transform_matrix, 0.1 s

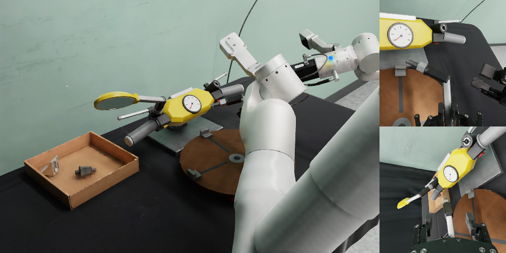R 471 -127 197, 72 59 -36, -8 -45 -89, 55. L 442 -57 166, 62 -51 -59, -27 -85 45, 13. Camera -103 646 613, 64 -58 -50, -67 -74 0
right matrix: 0.685 -0.076 0.725 0.471 -0.672 -0.452 0.587 -0.127 0.283 -0.889 -0.361 0.197; gripper: 0.055
left matrix: 0.733 -0.270 0.624 0.442 0.117 -0.854 -0.508 -0.057 0.670 0.445 -0.594 0.166; gripper: 0.013

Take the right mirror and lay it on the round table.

right matrix: 0.641 -0.148 0.753 0.488 -0.741 -0.377 0.556 -0.149 0.201 -0.914 -0.351 0.185; gripper: 0.056
left matrix: 0.735 -0.261 0.626 0.439 0.067 -0.891 -0.449 -0.062 0.675 0.372 -0.637 0.151; gripper: 0.000
